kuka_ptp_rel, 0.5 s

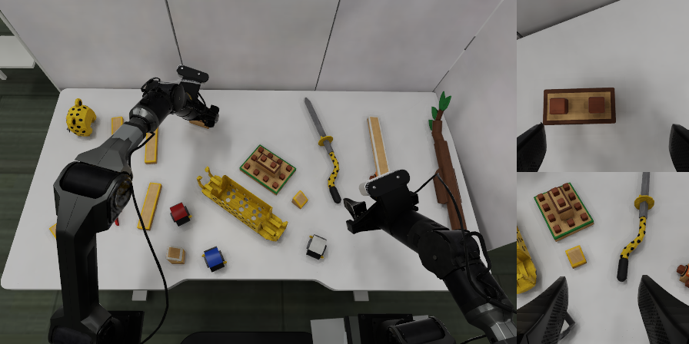R joints 12 56 -34 17 31 -23, 256 -216 216, 63 31 -71, 43 -90 -1, 51. L joints -15 130 -107 -3 42 8, 542 154 95, 44 -17 -88, -35 -94 0, 88. Camera 4 -2 856, 43 -1 -90, 2 -100 2

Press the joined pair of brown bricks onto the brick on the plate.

R: GRIP(51.3)
L: PTP_REL {A1 1.71, A2 0.60, A3 0.68, A4 -0.30, A5 -1.18, A6 0.64}
L: GRIP(89.1)
